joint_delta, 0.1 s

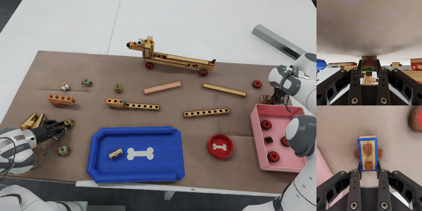R joints -19 33 -3 -94 1 127 -95, 650 -636 20, 0 -1 -100, 97 -25 0, 32. L joints -30 -8 61 -160 -89 131 -29, 418 484 21, 68 -54 -50, 62 79 0, 32. Camera 0 -1 975, 51 1 -86, 6 -100 2

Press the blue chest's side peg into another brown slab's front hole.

R500500500500500500500468 L504497497497498499502468
